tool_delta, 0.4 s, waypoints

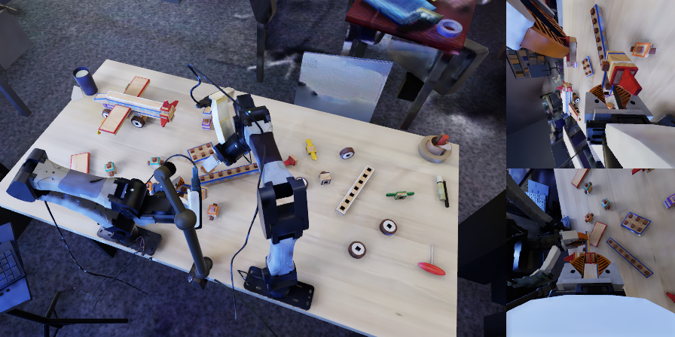R -123 831 533, -66 75 -3, 45 43 78, 30. L -232 926 510, 27 63 72, -5 76 -65, 31. Camera 1037, 0 85 53, 100 0 0

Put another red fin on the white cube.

R503479521514485509470 L500500500501500500469
